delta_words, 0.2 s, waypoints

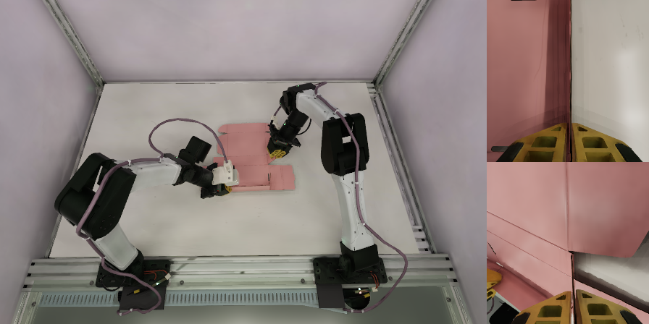R 101 816 483, -44 80 -40, 87 49 3, 1. L -49 823 363, 67 75 1, 1 0 -100, 1. Camera 852, 0 87 49, 100 0 0

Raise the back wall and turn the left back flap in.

R up 5 near 3 tipaway 9 ccw 1 tipleft 2 close 1 L left 1 down 1 near 1 tipaway 0 close 1
